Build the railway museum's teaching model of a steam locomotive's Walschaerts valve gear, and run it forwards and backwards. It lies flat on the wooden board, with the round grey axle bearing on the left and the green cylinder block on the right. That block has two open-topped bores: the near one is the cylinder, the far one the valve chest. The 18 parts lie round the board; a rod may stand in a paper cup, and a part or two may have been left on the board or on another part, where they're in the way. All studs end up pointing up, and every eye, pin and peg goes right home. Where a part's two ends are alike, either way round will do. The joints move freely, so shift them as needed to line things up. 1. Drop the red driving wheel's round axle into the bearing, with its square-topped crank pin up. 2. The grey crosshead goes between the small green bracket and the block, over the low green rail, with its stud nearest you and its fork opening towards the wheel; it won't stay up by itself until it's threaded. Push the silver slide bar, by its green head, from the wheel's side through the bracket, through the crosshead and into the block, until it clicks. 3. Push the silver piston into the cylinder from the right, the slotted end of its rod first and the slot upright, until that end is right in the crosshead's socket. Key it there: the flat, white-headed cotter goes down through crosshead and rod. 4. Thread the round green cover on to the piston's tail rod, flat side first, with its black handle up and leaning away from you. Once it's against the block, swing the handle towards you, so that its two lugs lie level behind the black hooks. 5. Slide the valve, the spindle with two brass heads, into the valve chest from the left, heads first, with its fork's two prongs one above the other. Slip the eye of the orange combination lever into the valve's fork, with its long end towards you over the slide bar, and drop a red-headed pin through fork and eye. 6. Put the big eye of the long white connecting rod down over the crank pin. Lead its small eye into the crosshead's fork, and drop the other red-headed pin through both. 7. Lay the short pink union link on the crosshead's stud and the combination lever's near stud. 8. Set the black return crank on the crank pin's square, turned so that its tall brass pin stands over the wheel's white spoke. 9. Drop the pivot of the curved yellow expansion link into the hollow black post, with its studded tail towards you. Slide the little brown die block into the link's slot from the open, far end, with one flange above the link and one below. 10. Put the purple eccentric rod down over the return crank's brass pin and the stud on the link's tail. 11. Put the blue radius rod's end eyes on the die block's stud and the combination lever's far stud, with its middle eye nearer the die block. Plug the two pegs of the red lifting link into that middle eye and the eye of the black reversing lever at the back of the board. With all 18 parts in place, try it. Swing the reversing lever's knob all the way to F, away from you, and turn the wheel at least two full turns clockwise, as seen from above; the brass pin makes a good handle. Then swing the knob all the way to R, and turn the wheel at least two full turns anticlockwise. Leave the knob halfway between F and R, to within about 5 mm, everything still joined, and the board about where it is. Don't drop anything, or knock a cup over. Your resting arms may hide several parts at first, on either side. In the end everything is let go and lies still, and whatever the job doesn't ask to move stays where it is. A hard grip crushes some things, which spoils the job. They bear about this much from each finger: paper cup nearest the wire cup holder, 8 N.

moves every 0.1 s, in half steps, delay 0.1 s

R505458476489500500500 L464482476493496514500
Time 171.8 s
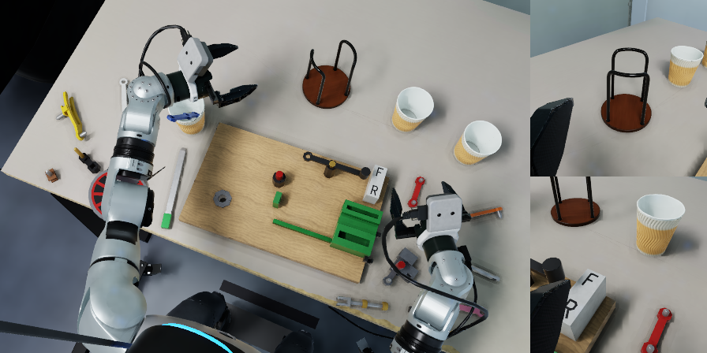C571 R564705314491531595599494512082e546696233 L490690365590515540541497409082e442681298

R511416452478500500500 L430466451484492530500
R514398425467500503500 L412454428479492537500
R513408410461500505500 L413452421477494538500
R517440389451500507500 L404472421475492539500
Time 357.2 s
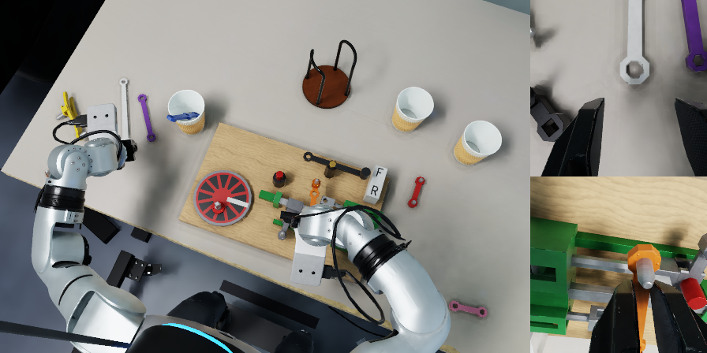C571 R518720299502599517401499516009e546663259 L426728342493587549599500514043e418688282

R504518498
R503520497501502497492
R503520497
R504518498
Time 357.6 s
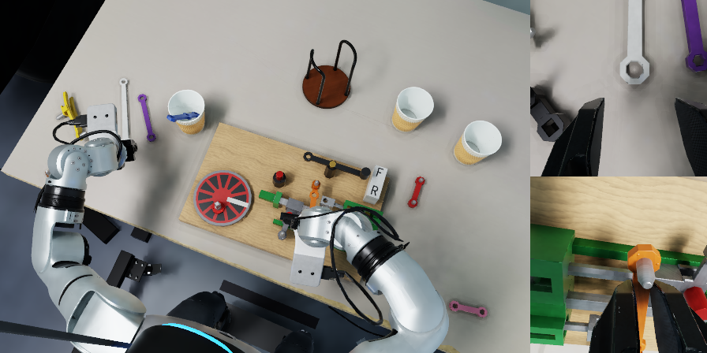C571 R518723299503598517402499518009e546664259 L426728342493587549599500514043e418688282

R503516497
R505514496
R508512494498502501492
R510508494
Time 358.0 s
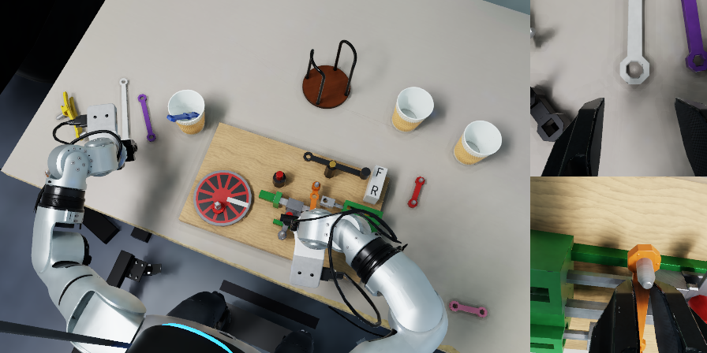C571 R518724299502598518402499518009e546665258 L426728342493587549599500514043e418688282

R512506493497504499492
R514506492499516498492
R517506489499526498492
R510504492497536499492
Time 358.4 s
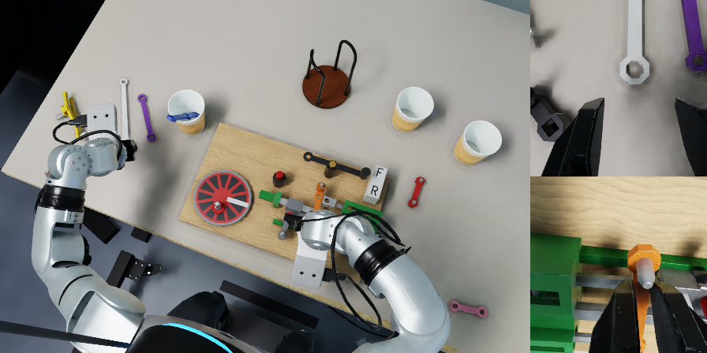C571 R521724298504598517403499526009e547665258 L426728342493587549599500514043e418688282

R501502497498540501492
R494502502500544500492
R494502502500544500492
R496502502500534500492
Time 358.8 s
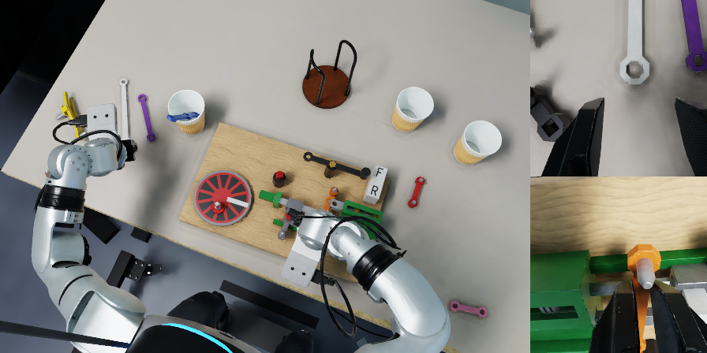C571 R521724299508598516413500548009e547667257 L426728342493587549599500514043e418688282

R504502498500526500492
R503502497500514500492
hold
hold
